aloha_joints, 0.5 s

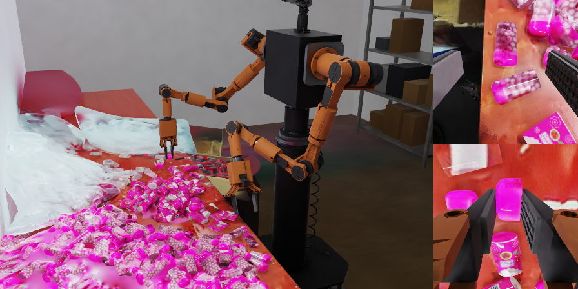R joints 125 -59 -93 -73 28 109 84, 429 -507 57, -1 0 -100, -100 1 1, 20. L joints -96 -104 150 -94 27 135 -138, 331 247 97, 3 53 -85, 100 1 4, 72. Camera 948 1616 910, -32 -88 -34, -94 34 0
[-1.669, -1.822, 2.612, -1.649, 0.463, 2.352, -2.407, 0.99, 2.179, -1.037, -1.619, -1.273, 0.492, 1.904, 1.467, 0.28]

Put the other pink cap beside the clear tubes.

[-1.666, -1.818, 2.613, -1.648, 0.464, 2.352, -2.407, 1.00, 2.176, -1.047, -1.637, -1.253, 0.480, 1.873, 1.463, 0.12]
